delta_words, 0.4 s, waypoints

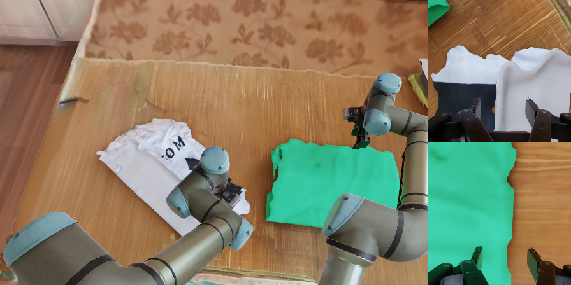R 532 1177 694, -1 100 -7, 10 7 99, 60. L -2 1137 430, -1 100 0, -66 -1 -75, 60. Camera 1257, 0 86 50, 100 0 0

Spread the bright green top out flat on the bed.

R right 6 down 15 near 2 tipaway 0 close 1 L down 14 near 3 cw 1 close 1
